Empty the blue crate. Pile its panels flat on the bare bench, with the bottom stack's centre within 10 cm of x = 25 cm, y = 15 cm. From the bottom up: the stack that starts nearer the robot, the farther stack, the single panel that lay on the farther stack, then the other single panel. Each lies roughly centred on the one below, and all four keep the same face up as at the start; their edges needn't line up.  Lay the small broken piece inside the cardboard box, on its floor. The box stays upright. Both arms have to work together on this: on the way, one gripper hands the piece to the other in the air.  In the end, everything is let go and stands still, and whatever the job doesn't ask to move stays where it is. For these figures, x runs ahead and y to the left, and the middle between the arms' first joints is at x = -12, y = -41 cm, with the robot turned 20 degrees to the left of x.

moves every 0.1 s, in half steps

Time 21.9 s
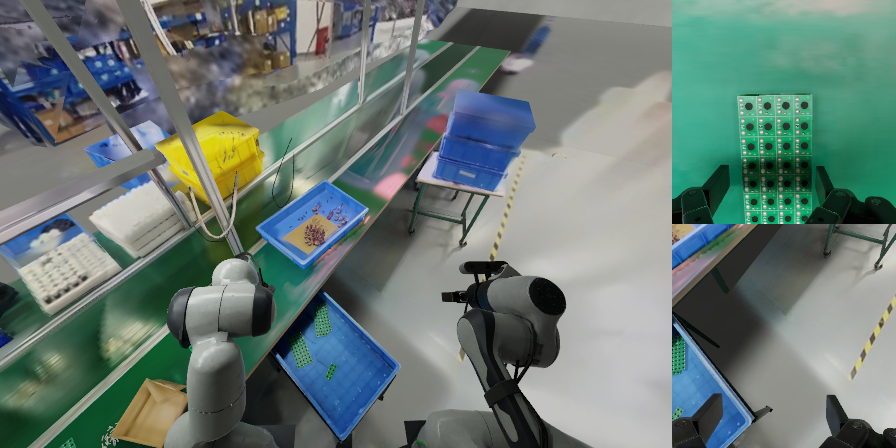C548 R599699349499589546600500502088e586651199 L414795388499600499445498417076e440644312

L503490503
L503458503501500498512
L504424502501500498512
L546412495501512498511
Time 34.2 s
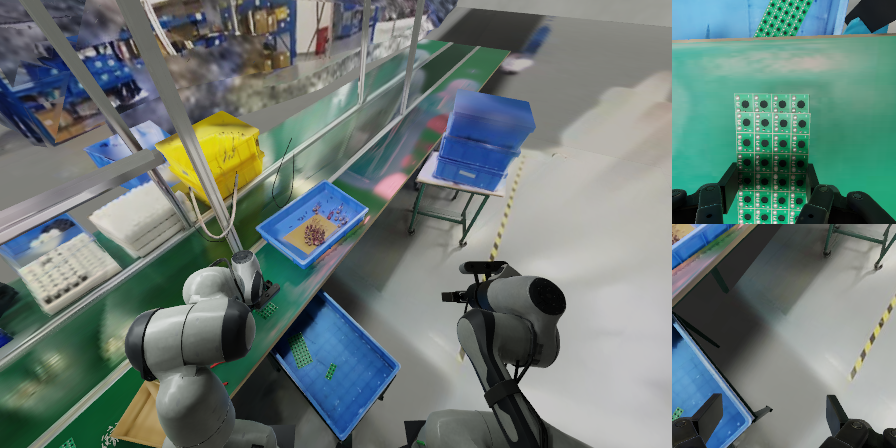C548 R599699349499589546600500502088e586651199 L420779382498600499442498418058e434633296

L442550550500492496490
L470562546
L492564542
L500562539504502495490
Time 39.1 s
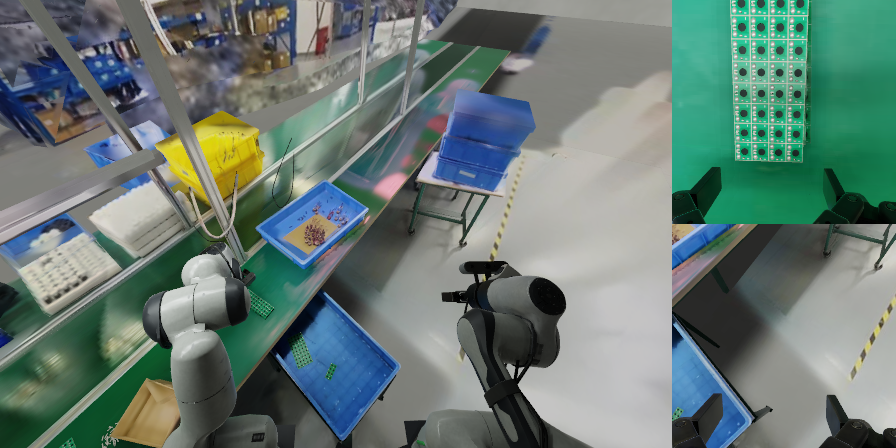C548 R599699349499589546600500502088e586651199 L391791402499600502445501417087e424649316

L484506517494500499484e483518514
L498502505495500498485e489508504
L503496499
L499494493
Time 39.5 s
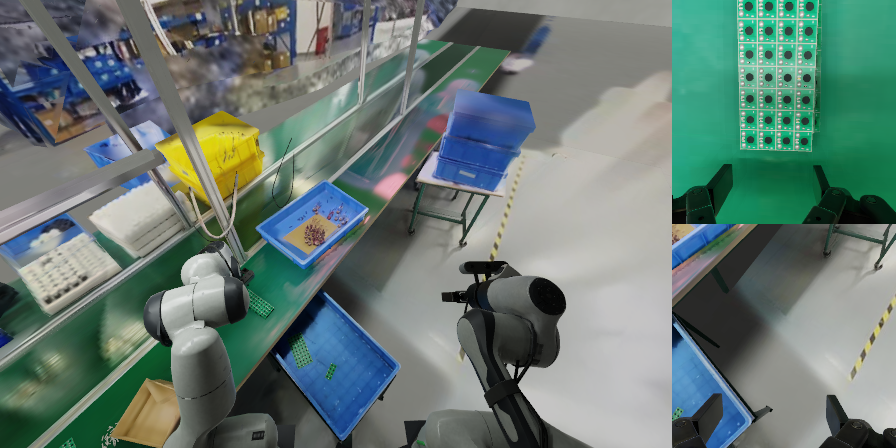C548 R599699349499589546600500502088e586651199 L390793405501600502445502417071e422651318

L497494492
L497494492
L498494490
L498494490
L498494490
L498494490495502502470
L498494490495502502470
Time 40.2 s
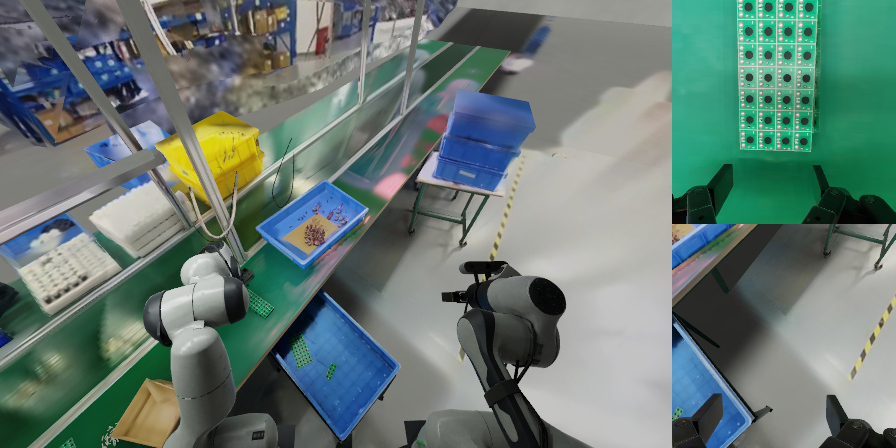C548 R599699349499589546600500502088e586651199 L390793405501600502445502417063e422651318

L497494492495502502471
L496494494495502502487
L496494494
L496494494
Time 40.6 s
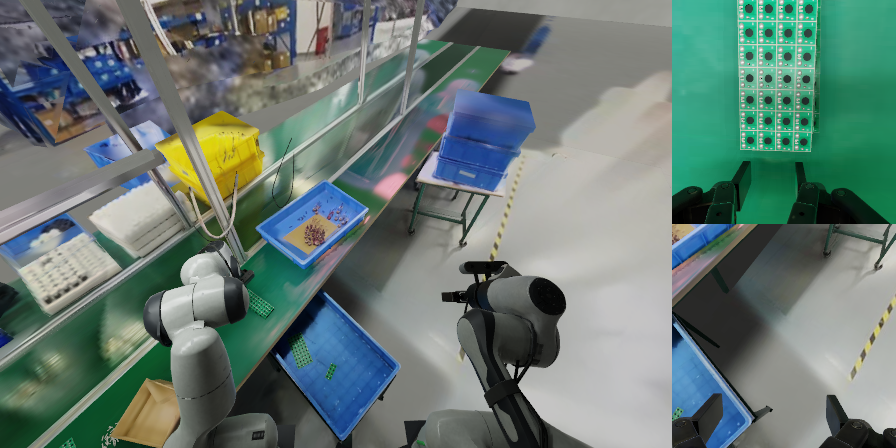C548 R599699349499589546600500502088e586651199 L390793405501600501445502417042e422651318

L496494494
L496496494
L496496494
L494496493
L496496494
L503496488
L512496483
L520496476
L524494471
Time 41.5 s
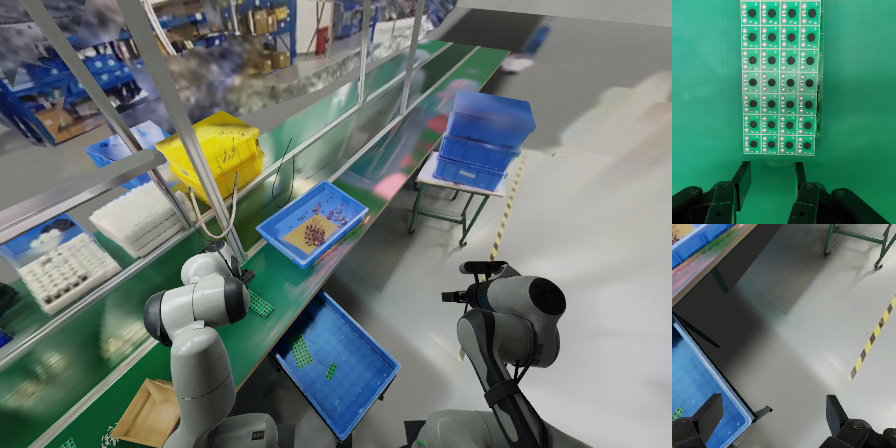C548 R599699349499589546600500502088e586651199 L391793405502600501444502417042e422651318

L527494466
L527490464
L521486468
L514484474
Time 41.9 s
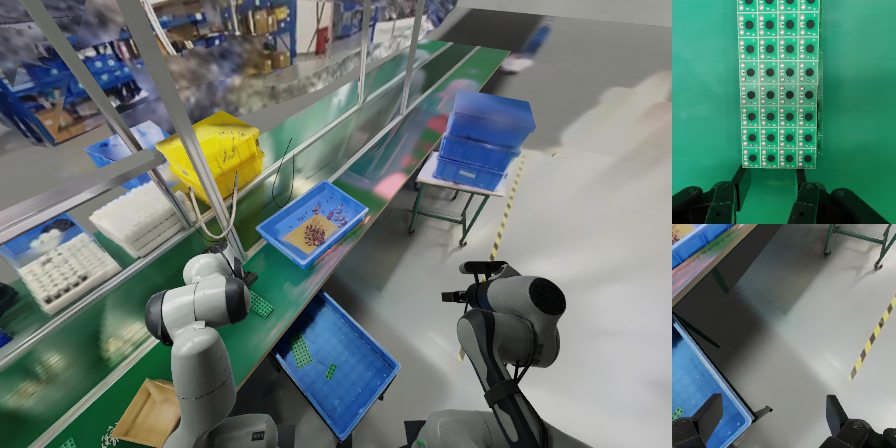C548 R599699349499589546600500502088e586651199 L394794403502600499443501418042e423651318

L508482477500496504500
L505482480502496505500
L502484481502496505500
L504484482500496504500
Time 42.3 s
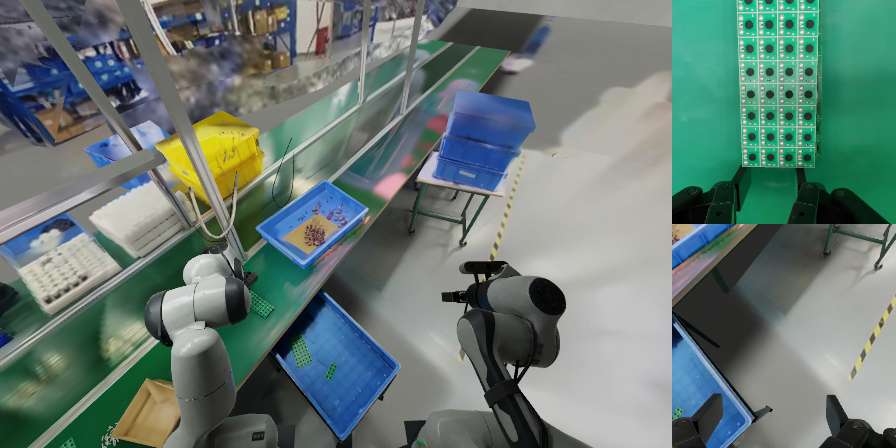C548 R599699349499589546600500502088e586651199 L395794403502600500443501418042e423651317

L504484482500496504500
L504484482500496504500
L504484482500496504500
L504484482500496504500
L504484482500496504500
L504484482500496504500
L503484484
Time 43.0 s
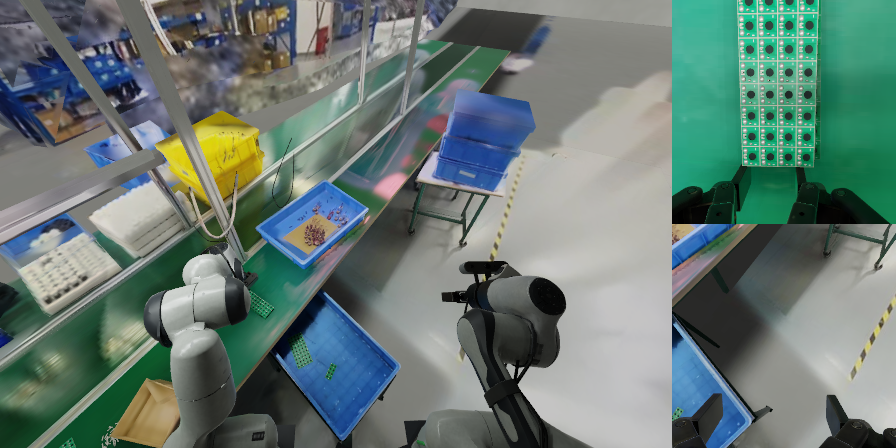C548 R599699349499589546600500502088e586651199 L395793402502600500445501417042e423650317

L502488486
L498492490
L495498496
L493500497
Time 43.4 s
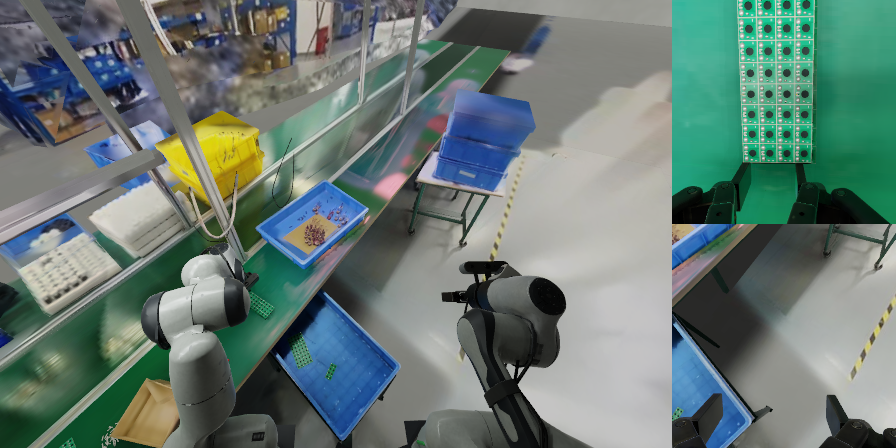C548 R599699349499589546600500502088e586651199 L396792400502600500445501416042e424648315

L492502499
L492502499
L492502499
L492502499
L492502499
L494502499
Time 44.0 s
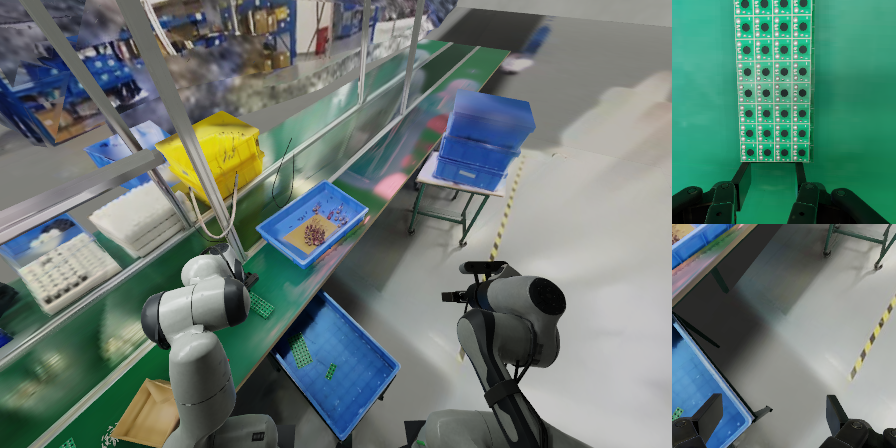C548 R599699349499589546600500502088e586651199 L396792400501600500445500417042e424648315

L496502500
hold
hold
hold
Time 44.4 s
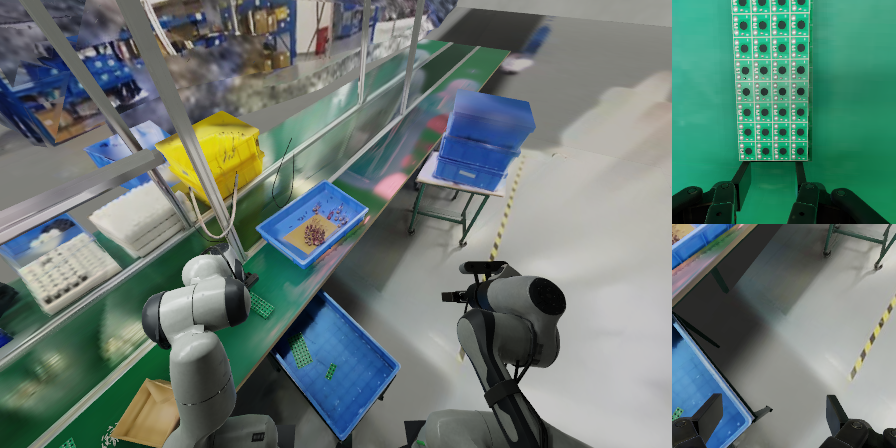C548 R599699349499589546600500502088e586651199 L395792400500600500445500417042e424648315

hold
L497494503
L495486506
L496452505500500500540
L498420505500500500540
L534416478498508499540
